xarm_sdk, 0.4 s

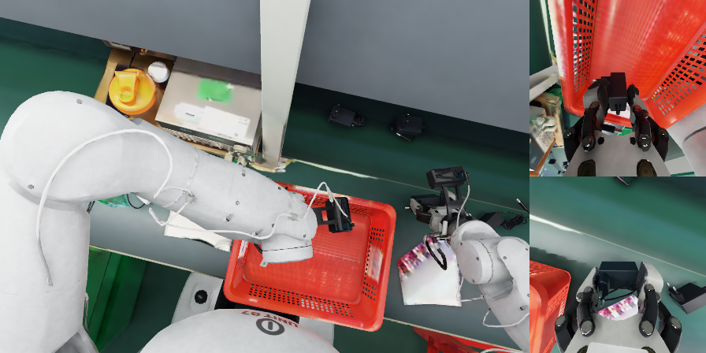R 409 -332 65, 51 18 -84, 34 -94 0, 65. L 265 -24 119, 5 -12 -99, -94 -35 -1, 30. Camera 229 30 897, 17 4 -98, 23 -97 0
right.set_servo_cartesian([409.2, -332.0, 64.9, -180.0, -32.5, 19.7])
right.set_gripper_position(462)
left.set_servo_cartesian([265.1, -23.8, 119.2, -179.6, -7.8, -69.4])
left.set_gripper_position(215)

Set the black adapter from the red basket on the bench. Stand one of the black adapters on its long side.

right.set_servo_cartesian([401.6, -354.4, 71.6, -180.0, -61.4, 21.2])
right.set_gripper_position(300)
left.set_servo_cartesian([295.4, 80.7, 179.8, -178.3, -28.8, -68.4])
left.set_gripper_position(62)
